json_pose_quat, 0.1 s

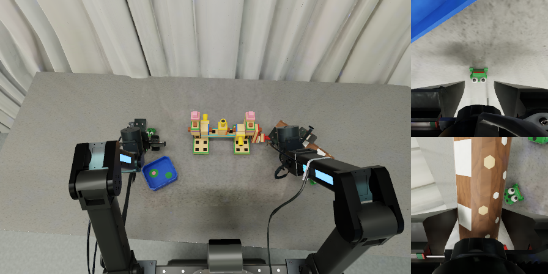R 408 -296 120, 51 -48 -71, -54 47 -70, 62. L 481 276 46, 70 -1 -72, 3 100 1, 48. Camera 55 30 936, 43 1 -90, -1 -100 -2
{"right": {"position": [0.408, -0.296, 0.120], "rotation": [0.146, -0.378, 0.844, -0.352], "gripper": 0.062}, "left": {"position": [0.481, 0.276, 0.046], "rotation": [0.376, 0.017, 0.926, -0.001], "gripper": 0.048}}

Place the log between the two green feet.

{"right": {"position": [0.391, -0.279, 0.124], "rotation": [0.170, -0.412, 0.821, -0.357], "gripper": 0.021}, "left": {"position": [0.486, 0.274, 0.044], "rotation": [0.380, 0.024, 0.925, -0.011], "gripper": 0.049}}
